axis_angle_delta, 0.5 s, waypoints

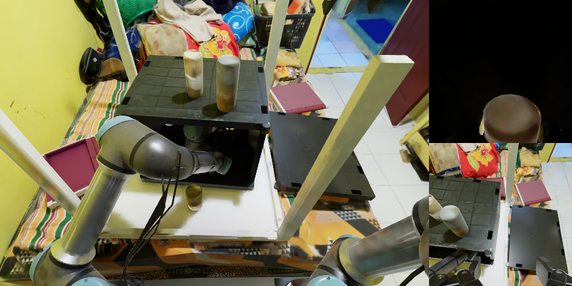R 389 -240 751, 45 -1 -89, 2 -100 2, 73. L 785 -107 90, 69 -59 -43, -64 -77 4, 65. Camera -27 -7 907, 62 -1 -79, -1 -100 1

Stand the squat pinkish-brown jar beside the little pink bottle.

right position: 0.1 -0.1 0.0; rotation: -0.55 0.30 0.78 0.3
left position: 0.0 -0.1 -0.7; rotation: -0.82 0.52 -0.24 0.2; gripper: 2.5
